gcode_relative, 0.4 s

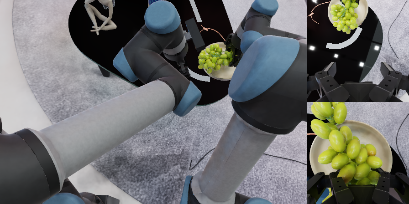R 613 -291 75, 0 8 -100, -97 -23 -2, 44. L 483 -64 224, 22 -29 -93, -94 -32 -13, 85. Camera 21 37 882, 43 -1 -90, 2 -100 2

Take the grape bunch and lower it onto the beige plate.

T1 G91 G1 X0.0 Y-1.1 Z12.4 A0.0 B0.0 C0.0 S85.0
T2 G91 G1 X0.0 Y0.0 Z0.0 A0.0 B0.0 C0.0 S85.0
